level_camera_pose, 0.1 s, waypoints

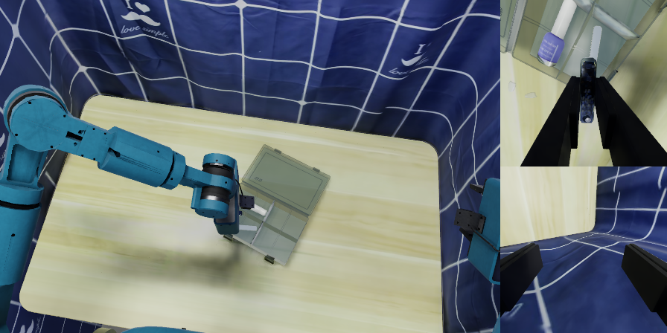R 391 775 249, 8 83 55, 14 -56 82, 72. L -45 1040 330, 3 100 2, 2 2 -100, 12. Camera 1138, 0 92 39, 100 0 0
R598694312508583555514444582072 L489760332503600502502502400012

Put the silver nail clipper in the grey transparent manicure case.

R598694312509583555514444582072 L510760322509600499480501402006
